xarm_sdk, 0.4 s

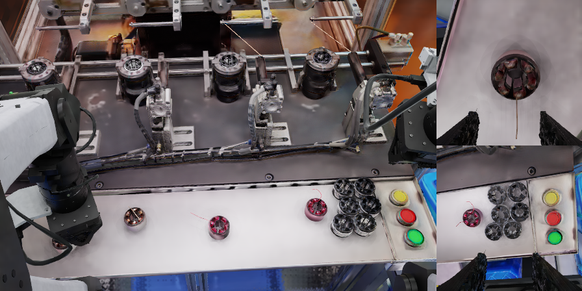R 176 -217 181, 24 7 -97, -17 -98 -11, 37. L 167 259 41, -8 8 -99, 92 40 -4, 47. Camera -117 56 622, 60 -3 -80, -6 -100 0
right.set_servo_cartesian([176.4, -217.4, 180.7, -173.3, -13.1, -11.2])
right.set_gripper_position(330)
left.set_servo_cartesian([166.8, 258.9, 40.9, -177.6, -5.9, 113.2])
left.set_gripper_position(429)

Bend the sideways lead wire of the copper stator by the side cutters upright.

right.set_gripper_position(337)
left.set_servo_cartesian([173.3, 265.4, 45.0, -179.6, -8.1, 113.5])
left.set_gripper_position(431)
